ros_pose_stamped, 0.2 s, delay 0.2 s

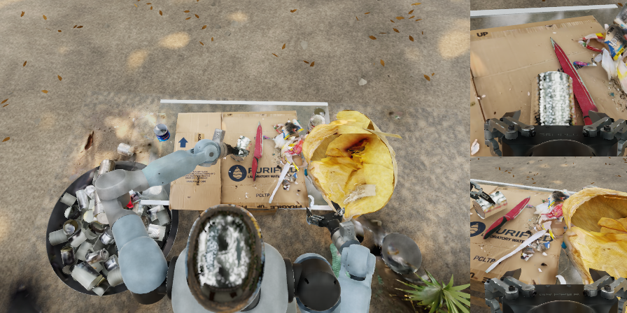R 298 -335 588, 79 19 -59, 25 -97 2, 104. L 588 -14 506, 44 -43 -78, -42 -87 24, 104. Camera -26 -28 1692, 43 3 -90, 2 -100 -2
right_pose: {position: {x: 0.2980, y: -0.3355, z: 0.5880}, orientation: {x: -0.883, y: -0.117, z: -0.452, w: 0.047}}
right_gripper: {position: 0.1036}
left_pose: {position: {x: 0.5880, y: -0.0136, z: 0.5065}, orientation: {x: 0.928, y: -0.175, z: 0.274, w: 0.181}}
left_gripper: {position: 0.1036}

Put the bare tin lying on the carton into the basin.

left_pose: {position: {x: 0.5928, y: -0.0146, z: 0.4979}, orientation: {x: 0.929, y: -0.175, z: 0.272, w: 0.182}}
left_gripper: {position: 0.0532}
